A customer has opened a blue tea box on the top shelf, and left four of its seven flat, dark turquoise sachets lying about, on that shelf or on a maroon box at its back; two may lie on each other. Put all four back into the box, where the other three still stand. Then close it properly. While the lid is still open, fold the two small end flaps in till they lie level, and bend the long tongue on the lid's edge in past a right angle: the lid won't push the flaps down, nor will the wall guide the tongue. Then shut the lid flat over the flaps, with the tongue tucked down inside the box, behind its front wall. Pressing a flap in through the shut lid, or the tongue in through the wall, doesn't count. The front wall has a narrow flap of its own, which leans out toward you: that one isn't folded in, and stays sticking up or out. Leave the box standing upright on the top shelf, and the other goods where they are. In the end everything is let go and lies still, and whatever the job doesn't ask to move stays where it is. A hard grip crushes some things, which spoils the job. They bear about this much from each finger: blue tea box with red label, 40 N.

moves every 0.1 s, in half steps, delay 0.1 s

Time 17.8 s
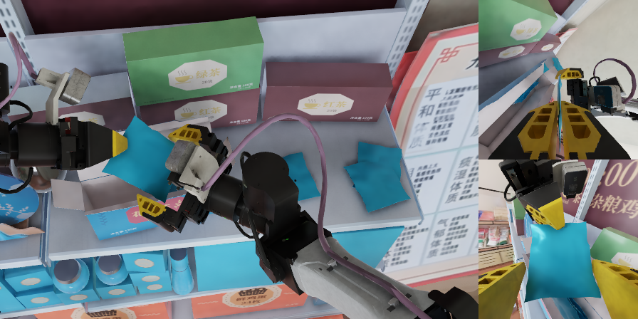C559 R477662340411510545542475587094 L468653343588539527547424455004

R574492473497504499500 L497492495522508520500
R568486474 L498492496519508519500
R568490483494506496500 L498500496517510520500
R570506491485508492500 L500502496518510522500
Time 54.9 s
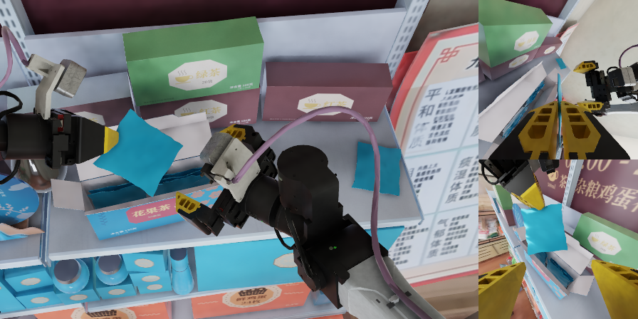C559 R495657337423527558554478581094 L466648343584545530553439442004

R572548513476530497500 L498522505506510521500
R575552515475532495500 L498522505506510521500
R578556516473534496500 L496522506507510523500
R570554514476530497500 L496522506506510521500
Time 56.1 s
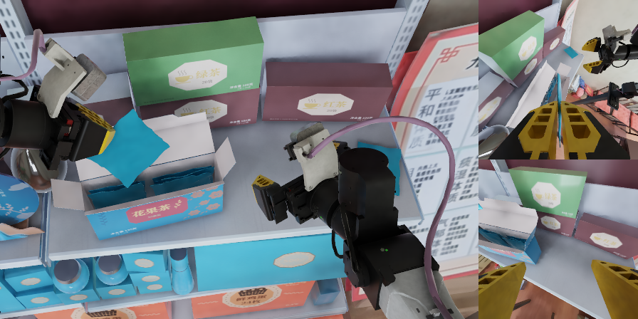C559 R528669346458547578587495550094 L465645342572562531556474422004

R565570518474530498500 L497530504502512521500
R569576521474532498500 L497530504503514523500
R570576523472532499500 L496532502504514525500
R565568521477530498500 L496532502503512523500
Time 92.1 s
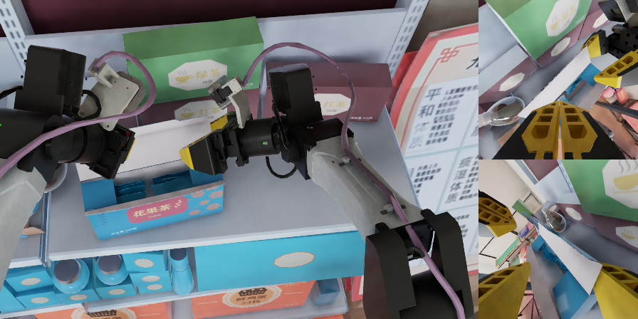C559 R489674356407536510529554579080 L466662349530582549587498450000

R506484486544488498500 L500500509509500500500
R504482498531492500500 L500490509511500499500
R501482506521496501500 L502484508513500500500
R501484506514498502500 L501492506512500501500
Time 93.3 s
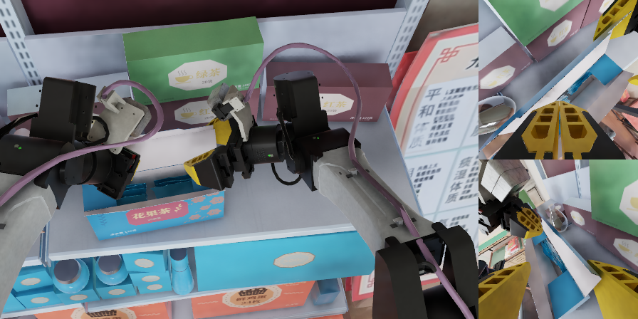C559 R490673353407535511523535591080 L466674347530583548587498450000

R498496501 L501474511513498500500
L500472509512498501500
L499466507509500500500
L499456507509500500500
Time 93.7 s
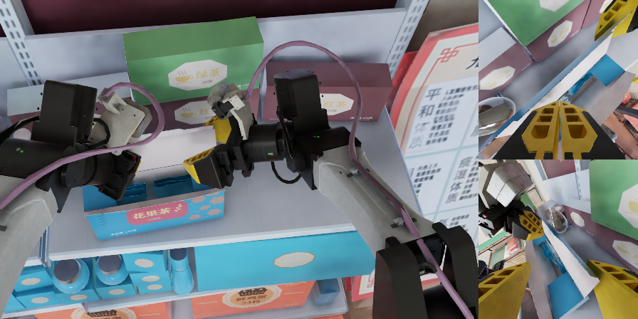C559 R490672353407535511523534591080 L466675348530582549587498450000

L496434502509500500514
L491416496509500500507
L475422468504500500529
L461436441503500501525
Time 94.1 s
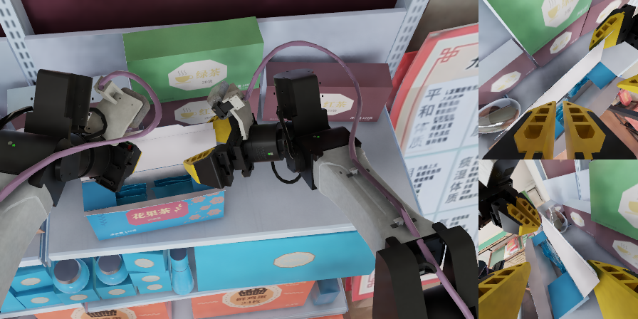C559 R490672353407535511523534591080 L466667348530580552587500450014

L458454432498500501516
L453464425498502501531
L456476428496504500530
L459488429494504501515
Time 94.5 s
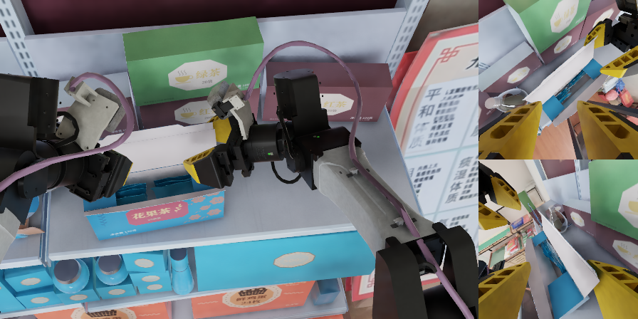C559 R490672353407535511523535591080 L460658339529578555588501452056

L474492448496506500500
L480492456497506499530
L483494462496506497530
L481496463495504498515
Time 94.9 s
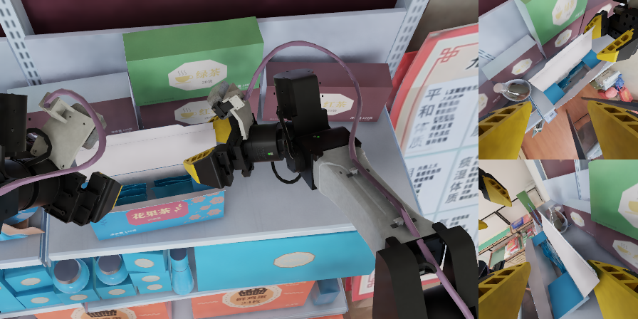C559 R490672353407535511524535591080 L455655332528579555588502452086

L482492464
L488492468
L490494471
L491496473
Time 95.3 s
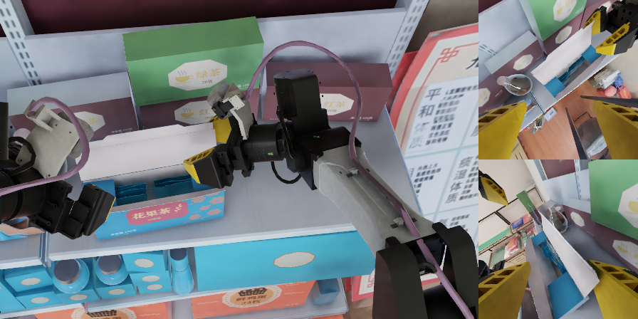C559 R490672353407535511524535591080 L452654328528579554588501452094

L490498476
L490498476
L492498480
L495500482
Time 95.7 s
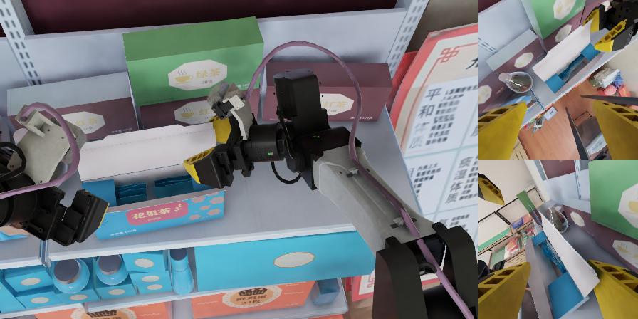C559 R490672353407535511524535591080 L451653326528579554588501452094

L498502487
L499502489
L498502492
L498502492
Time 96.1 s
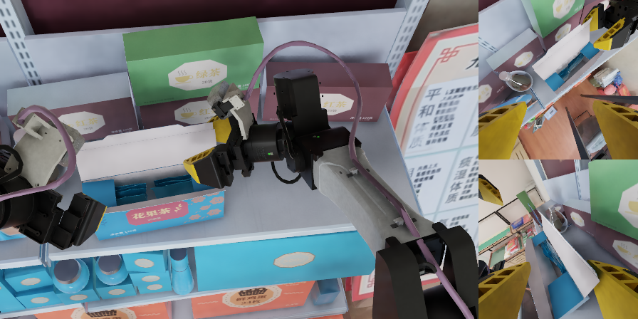C559 R490672353407535511524535591080 L450653324528580553588501452094

L499502494
L502500495
hold
hold
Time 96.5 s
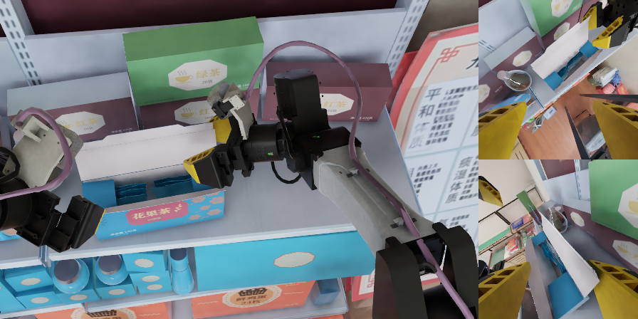C559 R490672353407535511524535591080 L450653324530580552587500451094

hold
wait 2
L503500510502500499495
L506500517504500498495
R502500499500502500500 L516504539507502496491
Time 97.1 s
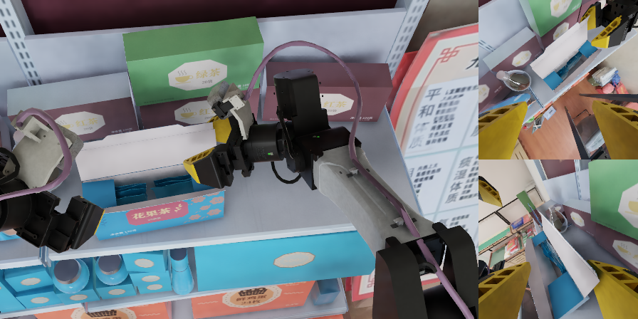C559 R490672353407535511524535591080 L450653323530580552587500450090

R502500499497504499500 L524506560511502495491
R504500498497506499500 L531510583512504492491
R503502496496506500500 L539514597513504491491
R504504495496506500500 L544510603515504490491
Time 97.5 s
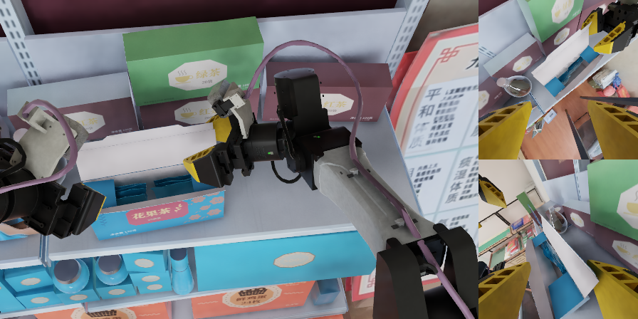C559 R490671353407534511524535590080 L452654328532578554586500450079

R503508496495506498500 L545496605521502489491
R503510496495508498500 L543486602523502488491
R503510496495508498500 L539484593521502489491
R503510496496506497500 L534484584520502490491
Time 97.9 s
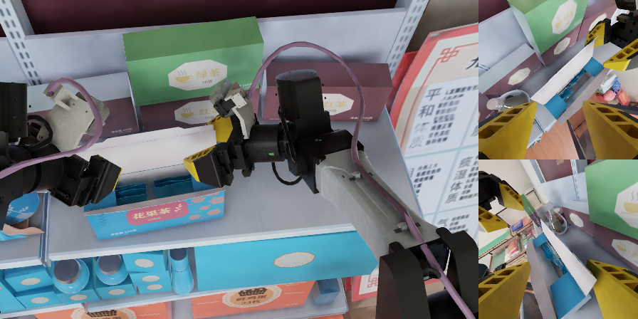C559 R491671353407534513526537589080 L457658340536575556585499448065

R501508497 L527486562514500493491
R501510497 L526488552512500494491
R501510497496504497500 L526488547511500495491
R500508496 L525490548511502495491
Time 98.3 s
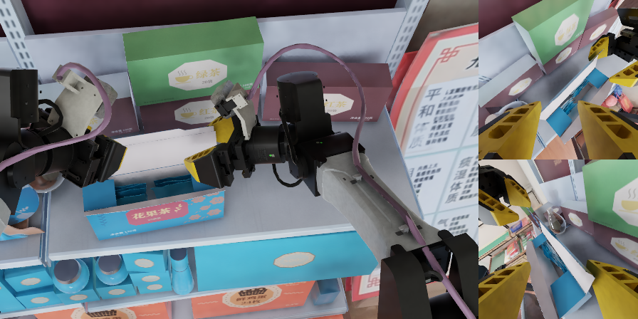C559 R491671353407534515528538588080 L459658348538571560585499447049

R499504498 L524494546510502493491
R499502498 L522496543508502494491
L521496541508500494491
L521494541509500495491
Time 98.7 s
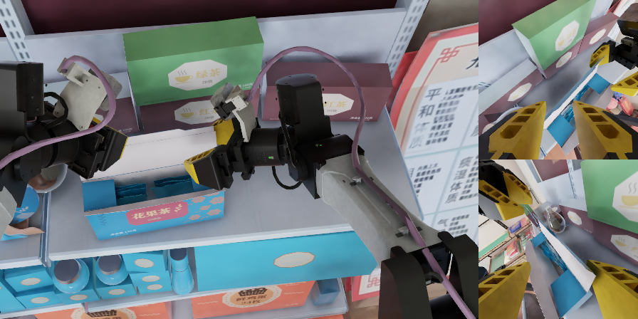C559 R491672352408535516530539587080 L461658352540569561585499447036

L523494540509502495491
L522492534507502496491
L519492528507500496491
L517494525505500497491
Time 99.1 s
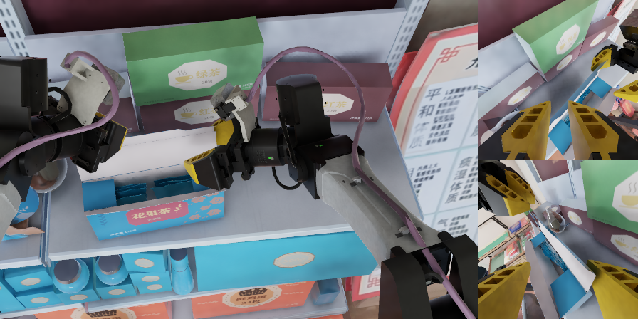C559 R491672352408535516530538587080 L462658354540568562584499446022

L516494523505500497491
L514496522505500497492
L514494522505500497494
L512496519505500497495
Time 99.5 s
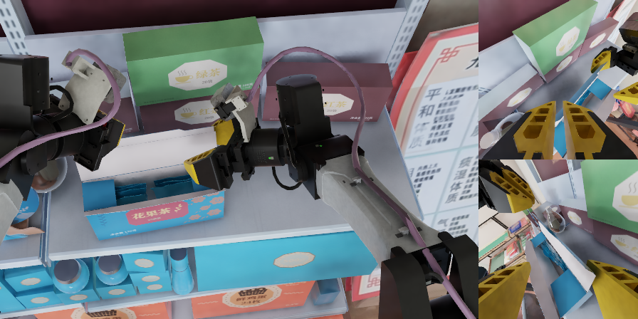C559 R491672352408535516530538587080 L462658355541567562584499446008

L507498514504500498495
L504498507
hold
hold
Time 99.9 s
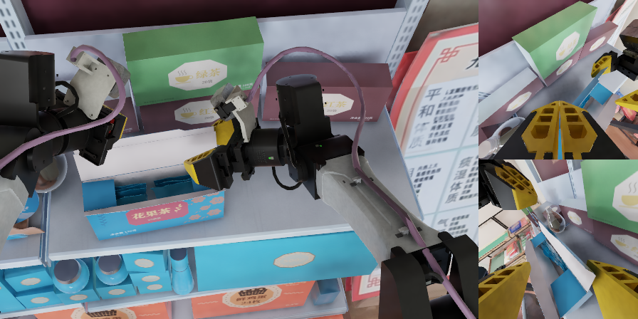C559 R491672352408535516530538587080 L464657357541565564584499446000

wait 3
L500504496
L499508494
L501520488
L503530480
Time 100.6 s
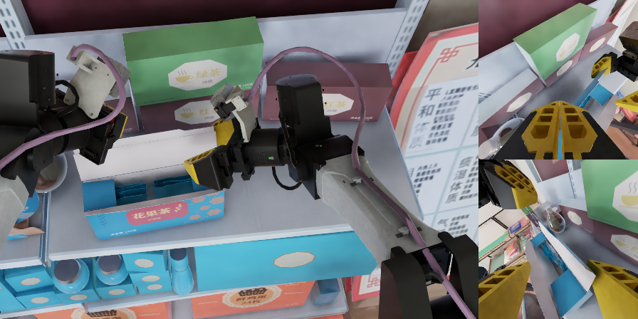C559 R491672352408535516530538587080 L464657358541565564584499446000

L503536471
L503520467
L501502468
L501494470507498501500
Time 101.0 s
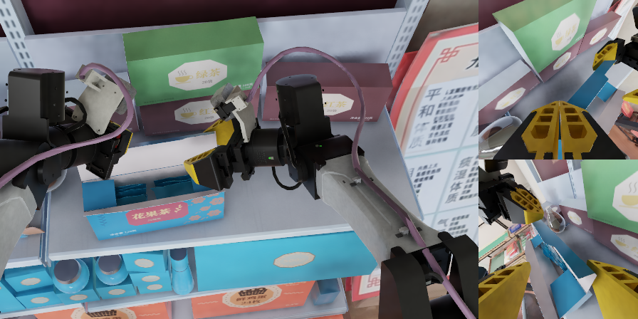C559 R491672352408535516530538587080 L465665355542567561584497446000

L500496473507498501500
L498500474
L497506472
L497508472
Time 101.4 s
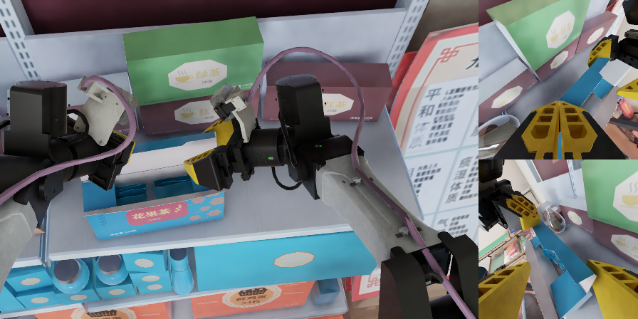C559 R491672352408535516530538587080 L466666352543566562584497445000

L496508475
L494506480
L494504483
L493506486
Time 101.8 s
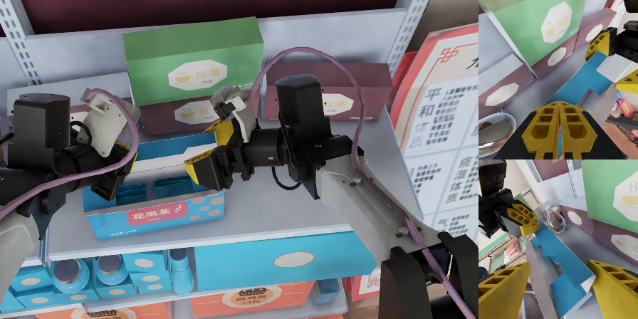C559 R491672352408535516530538587080 L467669350543566562583497445000

L493508486
L493508486
L493506486
L493506486
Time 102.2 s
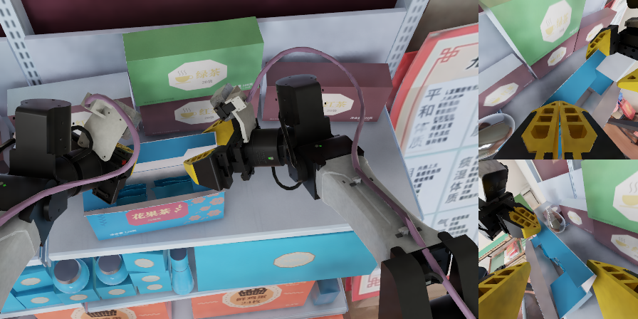C559 R491672352408535516530538587080 L467670349543565563583498445000

L493506486
L490506485
L490506485
L491506487
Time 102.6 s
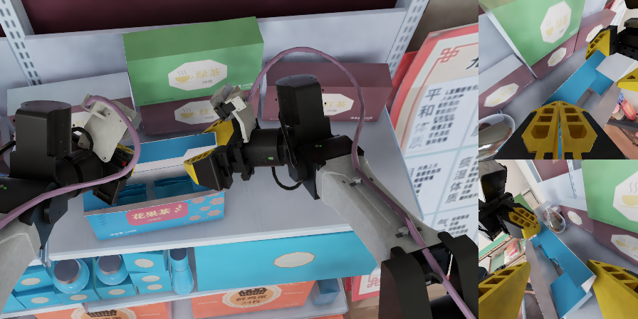C559 R491672352408535516530538587080 L467670349543564564584499445000

L493504490
L495504494
L497504495
L498504496
